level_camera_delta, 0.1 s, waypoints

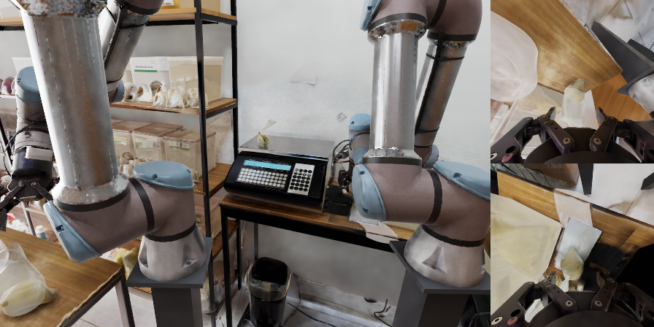R 431 489 987, 23 91 35, -97 23 5, 87. L -449 341 509, 22 67 -71, 96 -1 28, 87. Camera 578, 0 37 93, 100 0 0

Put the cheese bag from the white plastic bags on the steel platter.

R512546517500502500499 L500499501501500500501
